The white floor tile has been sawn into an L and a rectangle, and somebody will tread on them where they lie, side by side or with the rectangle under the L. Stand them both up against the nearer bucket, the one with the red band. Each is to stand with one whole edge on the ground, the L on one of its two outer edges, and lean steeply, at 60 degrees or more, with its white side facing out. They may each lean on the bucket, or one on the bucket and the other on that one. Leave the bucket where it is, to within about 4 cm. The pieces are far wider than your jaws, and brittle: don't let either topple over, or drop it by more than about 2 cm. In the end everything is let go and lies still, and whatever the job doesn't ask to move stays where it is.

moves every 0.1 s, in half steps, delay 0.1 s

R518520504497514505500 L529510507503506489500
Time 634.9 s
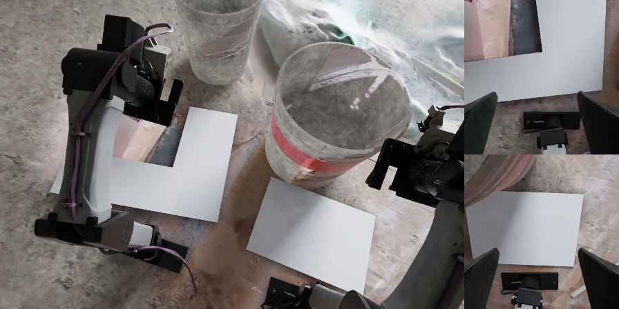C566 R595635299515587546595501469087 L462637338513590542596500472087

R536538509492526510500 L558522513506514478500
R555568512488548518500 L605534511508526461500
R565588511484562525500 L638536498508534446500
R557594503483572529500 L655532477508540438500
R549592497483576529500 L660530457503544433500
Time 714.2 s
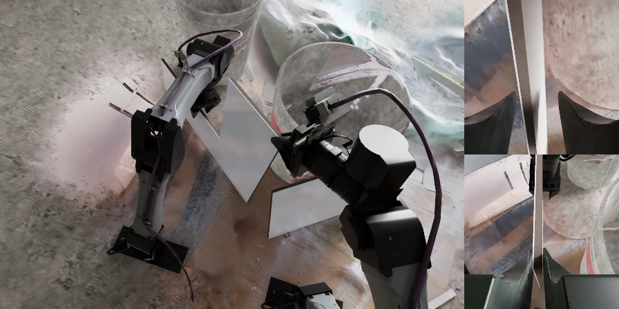C566 R528613315442528577581509558009 L485676369467592523584517552045

R532514520489496511492 L438382500540480504500
R543512528486496516492 L402392489537472498540
R543510528484494519492 L385404481532468497540
R542508526485492521492 L389416472530468496524
R540504524485490521492 L398424468530470496500
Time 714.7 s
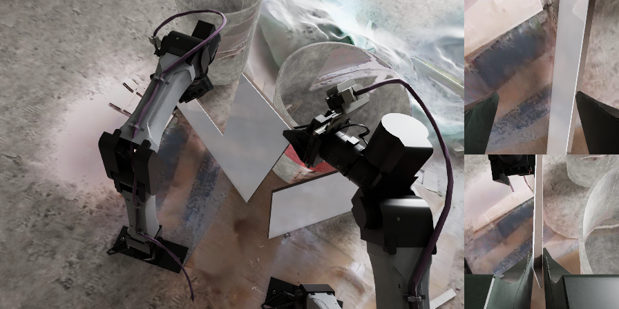C566 R536614321440527575580519557009 L472657364464587535577506563085

R529502517488490518492 L416438467526474497500
R517500510491490513492 L430448471524478498500
R509500504494492510492 L457468487516484500500
R509498504494492510492 L477482498511490501500
R514504507494496508492 L489494507507494502500
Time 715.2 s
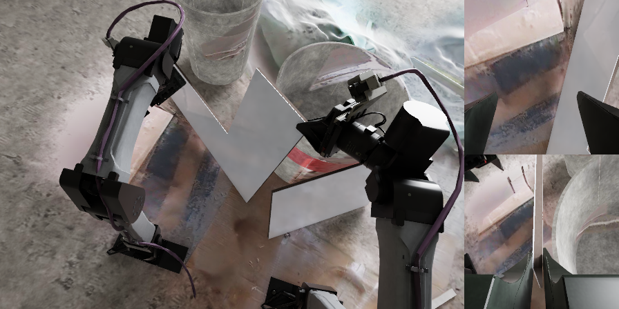C566 R543616326438527574578528556009 L458647357462583541569495573087

R520506511493498506492 L491494506507494502500
R512504507495498504524 L492492508507494502500
R507502504497498503524 L492490508509494502500
R504496505501500502518 L492490508509494502500
R510492514 L492490508509494502500
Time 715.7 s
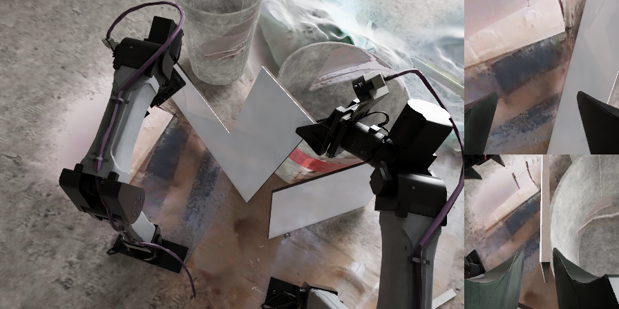C566 R545618325435528571575535556031 L458648357462583541569496573087

R512494515503506497500 L492488508509494502500
R515494517505508496500 L492486508509494502500
R515494517505508496500 L492486508509494502500
R515494517505508496500 L492486508509494502500
R515490517505508496500 L492486508509494502500
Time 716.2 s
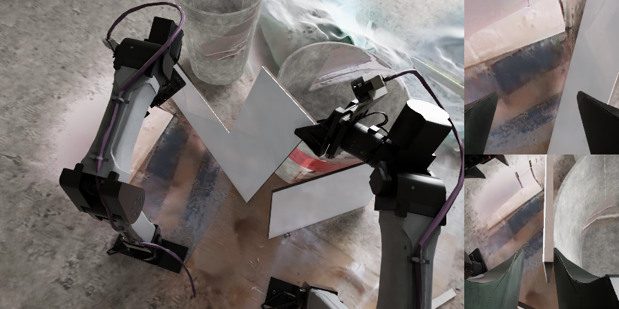C566 R544619325434528570575536556032 L458648357462583541569496573087

R515490519505508496500 L492486508509494502500
R527484501505508496500 L492488508508494500500
R541478483505508496500 L493488506506496500500
R549472468507506496500 L495490504
R554460461512506492500 L497490503
